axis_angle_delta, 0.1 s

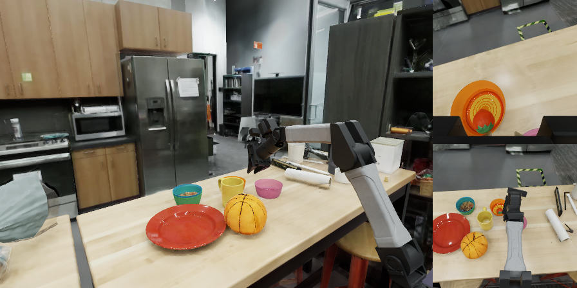R 575 -49 99, 77 -2 -63, -20 -96 -21, 31. Camera -127 638 458, 79 -57 -23, -59 -81 -2

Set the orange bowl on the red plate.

position: 0.1 -0.1 -1.2; rotation: 0.56 0.83 -0.01 1.4; gripper: 3.2
